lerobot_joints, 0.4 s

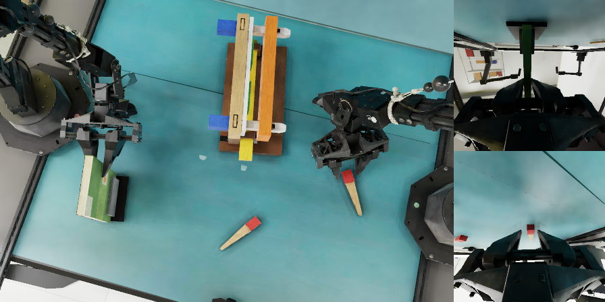R joints -24 13 38 19 65 24, 38 -227 23, -43 -24 -87, 49 -87 1, 40. L joints 30 5 67 -68 81 -17, -110 268 113, -95 -19 -26, 20 -98 -1, 15. Camera -206 -21 979, 23 6 -97, 26 -97 0
{"right_j1.pos": -23.6, "right_j2.pos": 13.2, "right_j3.pos": 37.9, "right_j4.pos": 19.4, "right_j5.pos": 65.2, "right_j6.pos": 24.2, "right_grip.pos": 61, "left_j1.pos": 29.9, "left_j2.pos": 5.1, "left_j3.pos": 67.1, "left_j4.pos": -68.1, "left_j5.pos": 80.9, "left_j6.pos": -17.0, "left_grip.pos": 23}

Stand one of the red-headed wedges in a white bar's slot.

{"right_j1.pos": -23.2, "right_j2.pos": 13.9, "right_j3.pos": 39.3, "right_j4.pos": 19.9, "right_j5.pos": 64.1, "right_j6.pos": 23.4, "right_grip.pos": 61, "left_j1.pos": 29.9, "left_j2.pos": 5.1, "left_j3.pos": 67.1, "left_j4.pos": -68.1, "left_j5.pos": 80.9, "left_j6.pos": -17.0, "left_grip.pos": 0}
